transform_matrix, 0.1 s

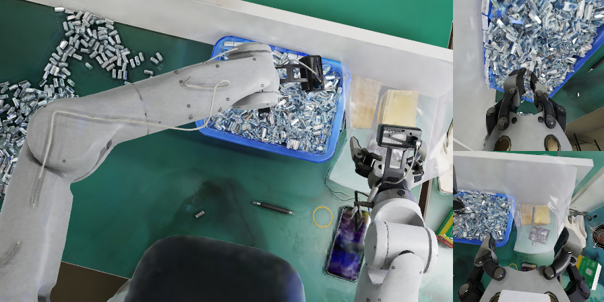R 464 -247 213, 83 11 -54, 13 -99 0, 121. L 522 -4 139, 21 -12 -97, -92 -35 -16, 8. Camera 183 -5 1266, 18 4 -98, 24 -97 0
right matrix: 0.540 0.132 0.831 0.464 0.074 -0.991 0.110 -0.247 0.839 0.002 -0.545 0.213; gripper: 0.121
left matrix: 0.321 -0.923 0.211 0.522 -0.929 -0.351 -0.117 -0.004 0.183 -0.159 -0.970 0.139; gripper: 0.008

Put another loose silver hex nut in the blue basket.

left gripper: 0.021
